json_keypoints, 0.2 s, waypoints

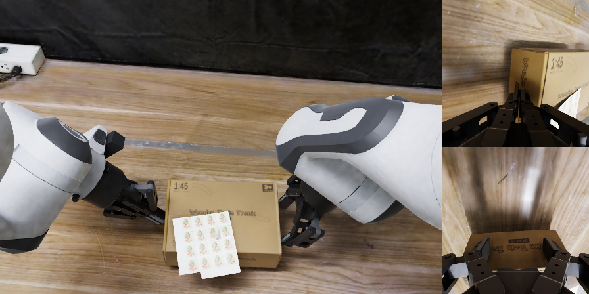R 555 -88 72, -3 41 -91, -100 -9 0, 70. L 541 152 81, 5 -63 -77, 6 -77 64, 2. Camera 126 -1 804, 63 5 -77, 10 -100 1
{"right": {"points": [559.3, -137.3, 181.3, 600.4, -83.9, 72.3, 510.5, -91.8, 71.9]}, "left": {"points": [534.5, 227.9, 173.5, 541.6, 143.5, 87.8, 540.4, 160.1, 74.1]}}

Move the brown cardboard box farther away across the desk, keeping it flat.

{"right": {"points": [568.0, -150.5, 183.5, 611.0, -97.7, 74.9, 520.9, -102.5, 74.3]}, "left": {"points": [560.2, 198.4, 175.2, 563.6, 113.5, 89.9, 563.1, 129.1, 76.8]}}
